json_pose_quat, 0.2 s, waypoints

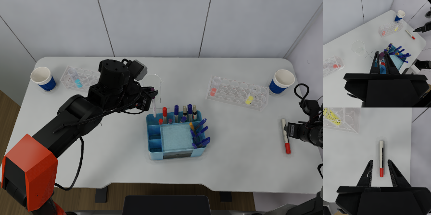R 316 -460 71, 49 -1 -87, -9 -100 -3, 38. L 366 32 246, 56 -64 -53, -67 -72 16, 13. Camera 5 -5 853, 45 1 -89, 1 -100 -1
{"right": {"position": [0.316, -0.460, 0.071], "rotation": [0.005, -0.967, 0.046, -0.251], "gripper": 0.038}, "left": {"position": [0.366, 0.032, 0.246], "rotation": [0.242, 0.827, -0.283, 0.421], "gripper": 0.013}}

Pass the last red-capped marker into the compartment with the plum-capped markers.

{"right": {"position": [0.316, -0.468, 0.065], "rotation": [-0.006, -0.965, 0.043, -0.258], "gripper": 0.039}, "left": {"position": [0.370, 0.034, 0.238], "rotation": [0.243, 0.835, -0.277, 0.408], "gripper": 0.000}}
